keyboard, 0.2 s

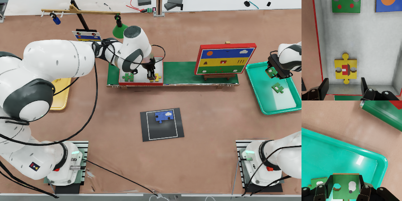R 647 922 473, -6 100 3, -46 -6 89, 51. L -11 905 474, 21 98 0, -1 0 100, 62. Camera 1042, -3 95 32, 100 3 0

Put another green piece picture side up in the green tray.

R> d4 f25 w3 q1 x40 L> x1
